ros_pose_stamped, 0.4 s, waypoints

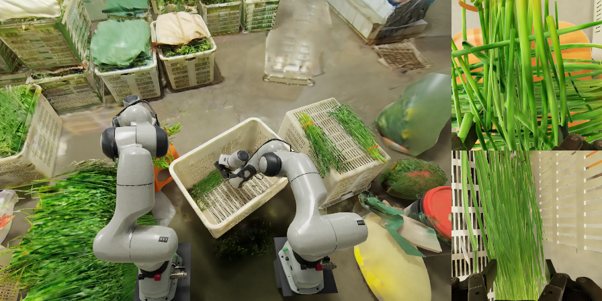R 605 11 -274, 26 34 -90, 77 49 41, 63. L 683 461 -15, -3 3 -100, -86 -51 1, 88. Camera -186 37 1144, 56 -3 -83, -6 -100 0
right_pose: {position: {x: 0.6048, y: 0.0113, z: -0.2737}, orientation: {x: 0.458, y: 0.861, z: 0.216, w: 0.038}}
right_gripper: {position: 0.0633}
left_pose: {position: {x: 0.6834, y: 0.4609, z: -0.0146}, orientation: {x: -0.869, y: 0.494, z: 0.019, w: 0.006}}
left_gripper: {position: 0.0875}

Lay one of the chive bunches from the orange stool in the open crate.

right_pose: {position: {x: 0.5805, y: -0.0039, z: -0.2040}, orientation: {x: 0.460, y: 0.870, z: 0.177, w: 0.017}}
right_gripper: {position: 0.0629}
left_pose: {position: {x: 0.6983, y: 0.4608, z: -0.0329}, orientation: {x: -0.874, y: 0.487, z: 0.001, w: 0.000}}
